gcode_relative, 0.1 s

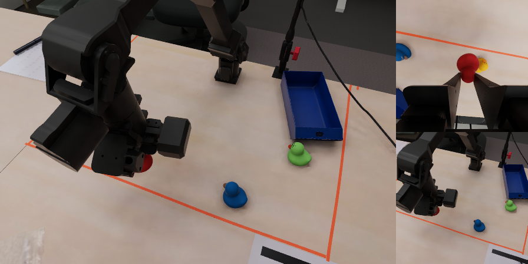R 369 -71 98, -20 -2 -98, 12 -99 0, 19. Camera 614 130 500, -60 -22 -77, -32 95 -2

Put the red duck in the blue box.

G91 G1 X-11.9 Y10.2 Z-0.5 A0.2 B0.2 C-1.3 S14.1
